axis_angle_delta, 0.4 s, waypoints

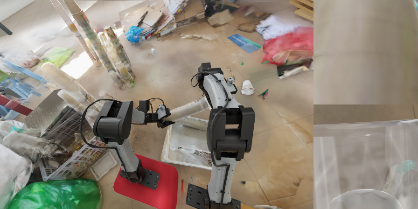R 459 -137 333, 20 -44 -88, -90 -43 1, 72. L 343 92 245, 40 -79 -45, -89 -46 1, 65. Camera 57 -28 948, 43 29 -86, 29 -94 -17

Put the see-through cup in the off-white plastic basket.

right position: 2.2 -5.2 1.6; rotation: 0.17 0.13 0.98 2.3; gripper: 6.7
left position: -2.1 5.4 -1.5; rotation: 0.12 -0.06 0.99 2.0; gripper: 2.5
